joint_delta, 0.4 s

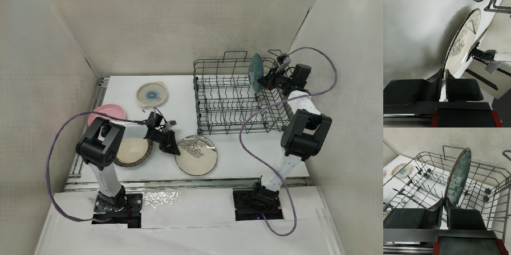R joints -21 112 88 1 -49 -11, 537 -377 215, 83 50 -26, 48 -87 -13, 7. L joints -25 108 52 -16 48 -26, 227 49 28, -12 -77 -63, -7 -63 78, 8. Camera -116 0 857, 51 -3 -86, -3 -100 1

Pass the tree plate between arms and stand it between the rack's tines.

R521497472483568442493 L515431412548554494492
